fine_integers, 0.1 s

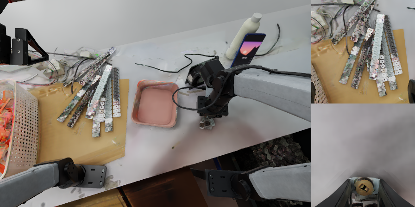R 243 -185 16, -5 0 -100, -8 -100 0, 30. L 269 320 308, 46 0 -89, -1 -100 0, 98. Camera 56 -4 554, 39 4 -92, 5 -100 -2
24300,-18521,1630,-31363,1287,837,2958,26869,32015,30837,-30520,126,-7370,9820

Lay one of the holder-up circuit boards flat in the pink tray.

24394,-18462,2788,-31353,1134,805,2318,26870,32015,30840,-30521,126,-7372,9820
